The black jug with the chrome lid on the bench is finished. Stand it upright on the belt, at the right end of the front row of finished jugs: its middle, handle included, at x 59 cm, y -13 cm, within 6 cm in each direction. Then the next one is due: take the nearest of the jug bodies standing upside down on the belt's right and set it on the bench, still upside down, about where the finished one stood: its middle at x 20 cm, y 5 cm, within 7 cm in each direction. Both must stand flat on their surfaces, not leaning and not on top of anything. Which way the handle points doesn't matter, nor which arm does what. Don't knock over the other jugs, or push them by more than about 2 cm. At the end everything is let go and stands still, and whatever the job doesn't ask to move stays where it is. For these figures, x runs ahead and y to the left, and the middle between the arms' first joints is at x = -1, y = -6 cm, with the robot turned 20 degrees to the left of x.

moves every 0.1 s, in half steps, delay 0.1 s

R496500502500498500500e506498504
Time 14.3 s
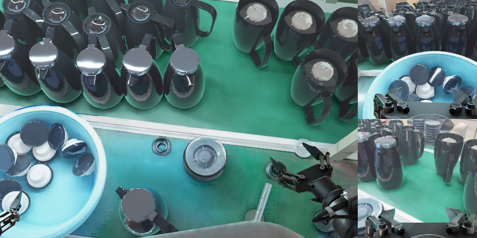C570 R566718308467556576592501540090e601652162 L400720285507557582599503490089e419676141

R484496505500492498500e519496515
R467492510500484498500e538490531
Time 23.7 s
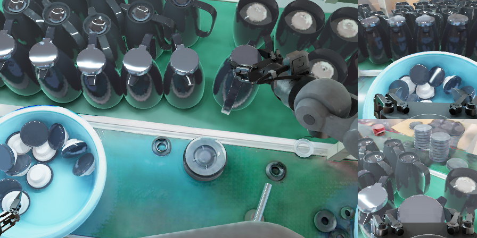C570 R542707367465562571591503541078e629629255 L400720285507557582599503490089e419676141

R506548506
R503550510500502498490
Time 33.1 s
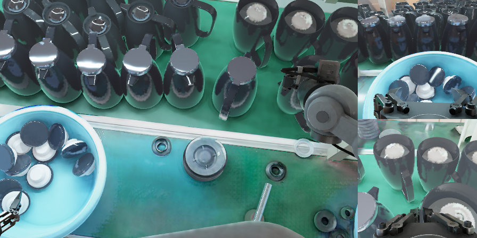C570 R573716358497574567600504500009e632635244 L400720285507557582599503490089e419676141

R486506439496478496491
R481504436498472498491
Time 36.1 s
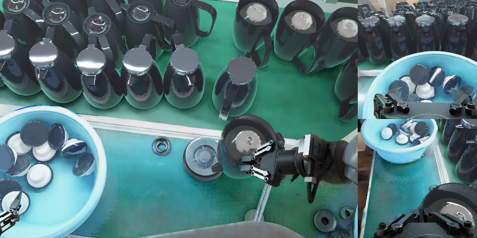C570 R527703293436576510516501599009e628599225 L400720285507557582599503490089e419676141

R430492467498474506491
R428498467498474504491
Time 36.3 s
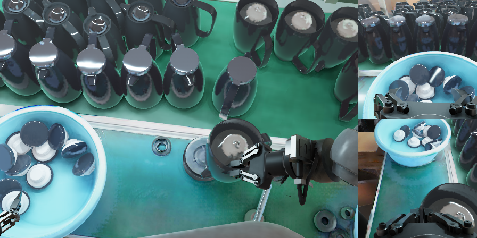C570 R522702291435576504507501600009e630606229 L400720285507557582599503490089e419676141

R420496464498474506491
R417496460498474506491
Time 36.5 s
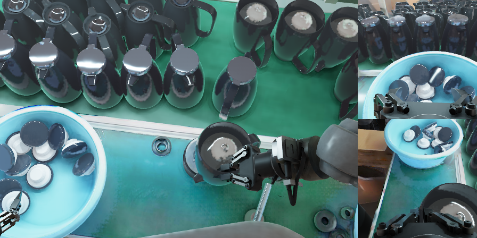C570 R517702288436577499500501600009e632612233 L400720285507557582599503490089e419676141

R417496460498476506491
R413494459497478508491
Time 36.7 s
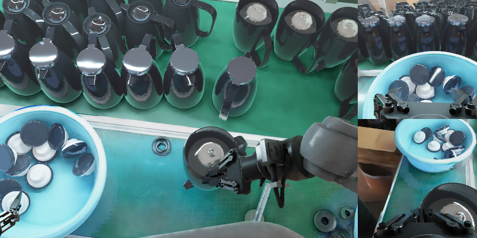C570 R510703285437577493490501599009e633627240 L400720285507557582599503490089e419676141

R432492467497484508491
R432492465499486508491
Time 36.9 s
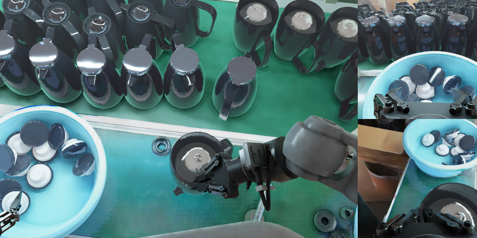C570 R503703281436576488484502599009e632639245 L400720285507557582599503490089e419676141

R433500463500486504491
R419498450496482506491
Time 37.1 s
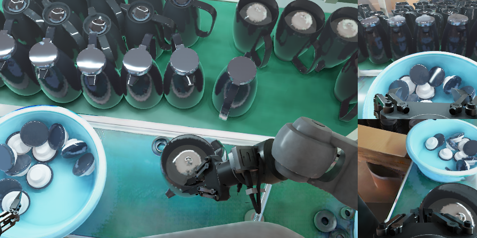C570 R498704280437576487481501598009e629646251 L400720285507557582599503490089e419676141

R443496460498486504491
R450504468500488502491
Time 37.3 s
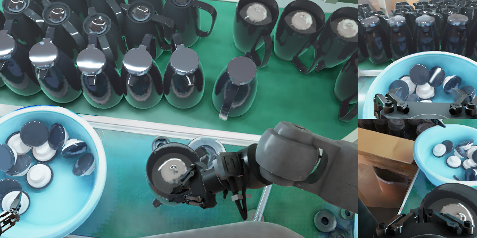C570 R492704276436575483477502597009e627647257 L400720285507557582599503490089e419676141

R443514462500490500491
R436520449498488500491e453472599
